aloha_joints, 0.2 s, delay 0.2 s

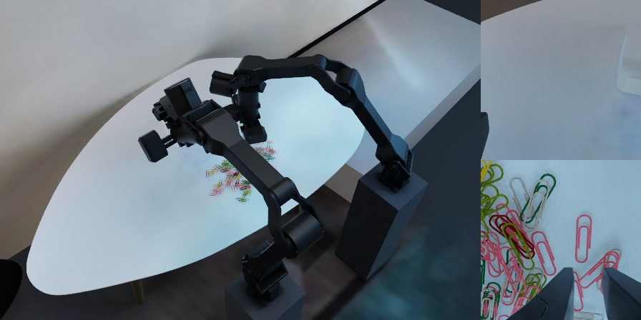R joints 30 130 111 -72 0 -32, 377 -34 40, -3 -1 -100, 89 -46 -2, 13. L joints -2 70 73 -44 0 -1, 353 241 267, 75 -2 -66, -2 -100 1, 86. Camera -321 611 1077, 48 -42 -77, -66 -75 0
[-0.027, 1.223, 1.275, -0.768, 0.002, -0.010, 1.00, 0.522, 2.275, 1.932, -1.253, -0.004, -0.566, 0.15]

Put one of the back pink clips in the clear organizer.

[-0.027, 1.223, 1.275, -0.768, 0.002, -0.010, 1.00, 0.530, 2.312, 1.939, -1.221, -0.005, -0.551, 0.15]
